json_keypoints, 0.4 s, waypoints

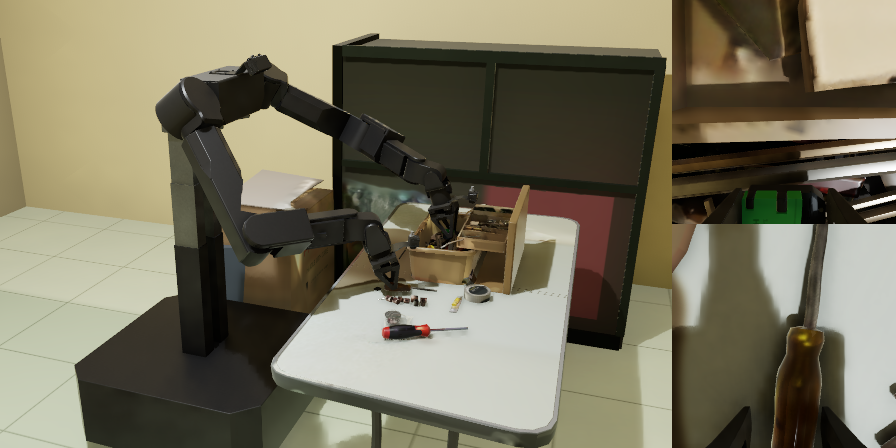R 489 -56 24, 31 16 -94, 44 -90 -1, 35. L 587 211 85, 32 0 -95, -1 -100 0, 41. Camera 936 -1734 818, -32 88 -34, 94 34 0
{"right": {"points": [451.6, -75.9, 136.8, 477.0, -31.7, 24.8, 500.8, -80.7, 24.1]}, "left": {"points": [547.7, 211.3, 198.5, 586.4, 181.0, 84.8, 586.8, 241.9, 85.0]}}

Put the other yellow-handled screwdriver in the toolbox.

{"right": {"points": [456.0, -78.5, 130.3, 483.8, -45.8, 16.9, 498.6, -77.5, 16.8]}, "left": {"points": [543.8, 212.4, 189.4, 580.3, 177.1, 75.4, 581.0, 246.3, 75.1]}}
